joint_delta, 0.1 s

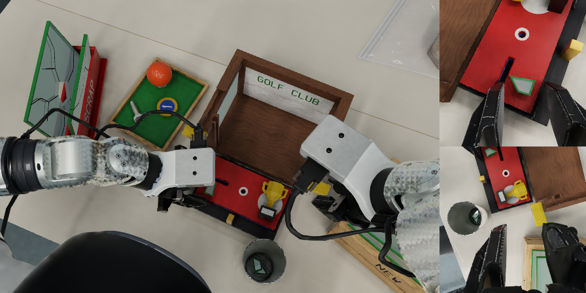R joints -106 -69 64 -12 55 70 59, 275 -85 191, 9 41 -91, 98 -22 0, 32. L joints -47 69 -45 -32 -59 47 -11, 247 66 42, 30 -60 -74, -90 -44 -1, 34. Camera 99 -34 681, 32 17 -93, 46 -89 0

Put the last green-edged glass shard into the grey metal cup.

R499500500500500500500501 L500500500500500500500497
